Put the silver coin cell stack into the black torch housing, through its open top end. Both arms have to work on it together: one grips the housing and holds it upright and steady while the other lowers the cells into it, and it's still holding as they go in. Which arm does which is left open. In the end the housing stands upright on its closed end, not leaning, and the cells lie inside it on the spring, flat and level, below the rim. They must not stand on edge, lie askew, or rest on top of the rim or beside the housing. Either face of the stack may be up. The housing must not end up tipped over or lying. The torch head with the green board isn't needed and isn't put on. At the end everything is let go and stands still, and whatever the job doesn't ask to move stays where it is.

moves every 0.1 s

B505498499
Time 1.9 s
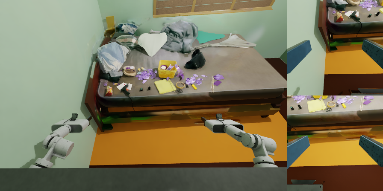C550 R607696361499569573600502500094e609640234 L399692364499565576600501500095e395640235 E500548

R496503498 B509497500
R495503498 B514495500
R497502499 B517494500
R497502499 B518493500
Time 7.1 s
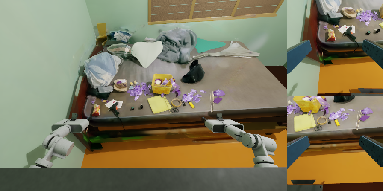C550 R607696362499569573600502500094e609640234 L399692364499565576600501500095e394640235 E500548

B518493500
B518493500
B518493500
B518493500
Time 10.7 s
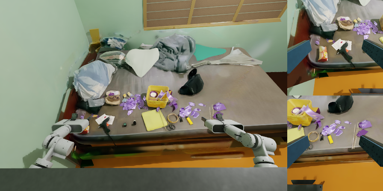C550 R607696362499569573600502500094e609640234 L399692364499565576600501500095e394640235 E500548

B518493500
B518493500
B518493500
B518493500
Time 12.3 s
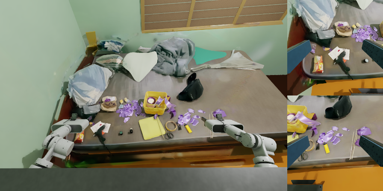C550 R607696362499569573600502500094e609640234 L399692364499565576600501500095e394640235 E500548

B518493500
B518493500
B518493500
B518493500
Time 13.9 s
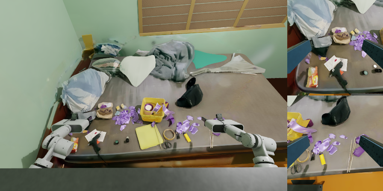C550 R607696362499569573600502500094e609640234 L399692364499565576600501500095e394640235 E500548

B518493500
B513495500
B508497500
hold
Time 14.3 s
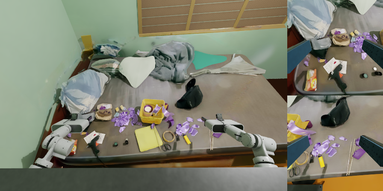C550 R607696362499569573600502500094e609640234 L399692364499565576600501500095e394640235 E500548

hold
hold
hold
R489498498501498500460 L506499499498500500460
R479496497502496501460 L511498498496499500460
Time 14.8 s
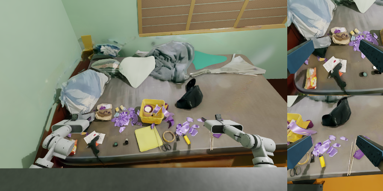C550 R604696361498568573600502502076e608640233 L400692363499567574600501500077e396641236 E500548

R468496495502493501463 L517496498493498499460
R461494494503492501477 L522494498492498499464
R449493492504490502490 L527494497491498499477
R441491491504488502500 L529494496489498498491
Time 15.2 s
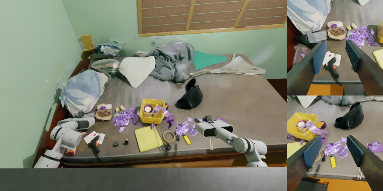C550 R584693358486564575599503516046e607640230 L410690362498577564600500503034e404640243 E500548

R439491491504488503500 L529492498489498498500e514496530
R439491491505488503500 L529492498489498499500e511494531
R439491490505487502500 L529492497489498499500
R440491491505488502500 L529492497490498499500
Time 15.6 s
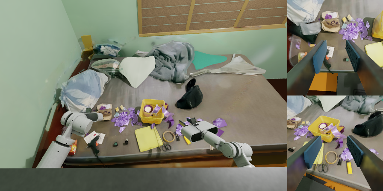C550 R558689354469558575594505535046e604640229 L423687360497586550600499507034e411637256 E500548

R439490491505488502500 L530492497490498499500
R439490491504488502500 L529492497489498499500e505487535
R438490491504487503500 L530491498489498499500e500485537
R438490491505487503500 L529490499490498499500
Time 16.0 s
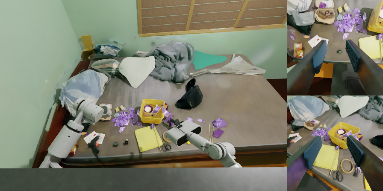C550 R531685350453552572585505552046e602640233 L435684359497594535599499511034e416631270 E500548

R440490491505488502500 L529491497489498499500
R439489491505488502500 L530491497489498499500e509479532
R439489492505488502500 L529491498490498499500e505477533
R439489491505488502500 L528492498490498499500
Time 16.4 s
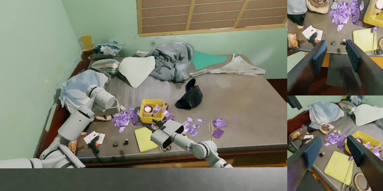C550 R504681346439545565574503567046e598639242 L448681357497598519599500515034e422622283 E500548

R439489491505487503500 L529492497489498498500
R439489492505487503500 L530491497489498498500e511469529
R453490495504491502500e489490534 L524492498492498499500e504472527
R465492496503494501500 L519493499494499499500
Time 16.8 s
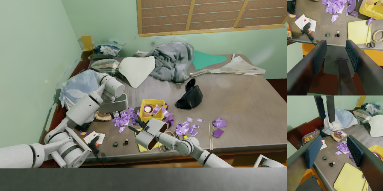C550 R481678343427539557562501579046e594635257 L459678355499600504598501518034e427611294 E500548

R475495496502495501500 L514495500495499500500
R483496498501496501500 L510497500497500500500
R491497500 L505498500e494493508
R498498501 Le492497506
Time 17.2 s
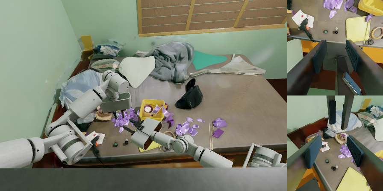C550 R475676343425537554558500581046e593632264 L462678355499600500598501519034e428606297 E500548

hold
hold
hold
R500507500e499507499 L500506500e500506501
R500514500e499515499 L500514500e500513501
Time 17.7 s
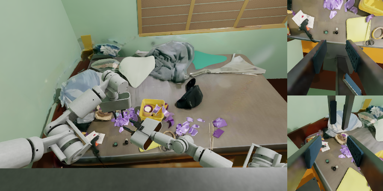C550 R475676342424537554558500581046e593632264 L462677355499600500598501519034e427606298 E500548

R500518500e500518499 L500518500e501517500
R500518500e500518500 L500518500e501517500
R500517500e500518500 L500518500e500517501
R500517500e500518500 L500517500e500517501
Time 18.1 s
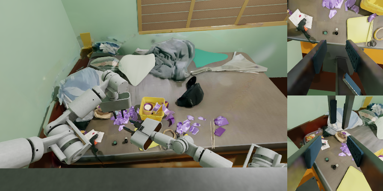C550 R475677342425537554558500581046e593632263 L462677355499600500598501519034e427606298 E500548

R500518500e500518500 L500517500e501517500
R500518500e500518500 L500518500e501517500
R500517500e500518500 L499518500e500517501
R500517500e500518500 L500518500e500517501
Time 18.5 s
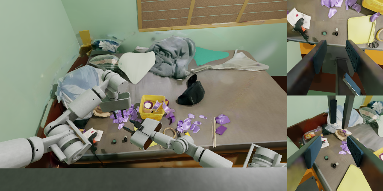C550 R475677342425538554558500581046e593632263 L462677355499600500598501519034e427606298 E500548

R500518500e500518500 L500518500e500517501
R500518500e500518500 L500517500e501517500
R500518500e500517500 L500517500e501517500
R500518500e500517500 L500518500e500517500
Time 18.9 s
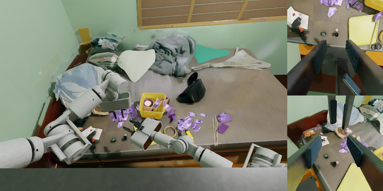C550 R475676342424537554558501581046e593632263 L462677355499600500598501519034e427606298 E500548

R500517500e500518500 L500518500e500517500
R500517500e500518500 L500518500e500517500
R500518500e500518500 L500518500e500517500
R500518500e499518500 L500517500e500517500
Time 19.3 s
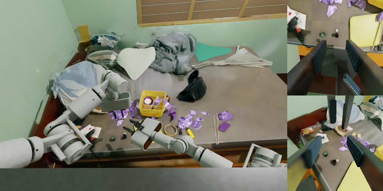C550 R475676342425537554558501581046e593632263 L462677355499600500598501519034e427606298 E500548

R500517500e500518500 L500517500e500517500
R500517500e500518500 L500518500e500517500
R500518500e500518500 L500518500e500517500
R500518500e499517500 L500518499e500517500
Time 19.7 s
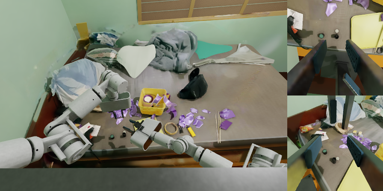C550 R475676342425537554558500581046e593632263 L462677355499600500598501519034e427606298 E500548

R500518500e500517500 L500518499e500517500
R500517500e500518500 L500517500e501517500
R500517500e500518500 L500517500e501517501
R500518500e500518500 L500518500e500517501
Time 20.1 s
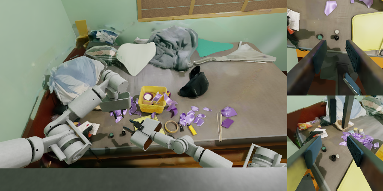C550 R475677342425537554558501581046e593632263 L462677355499600500598501519034e427606298 E500548

R500518500e500518500 L500518500e500517501
R500518500e500518500 L500518500e501517500
R500517500e500518500 L500517500e501517500
R500517500e500518500 L500517500e501517501
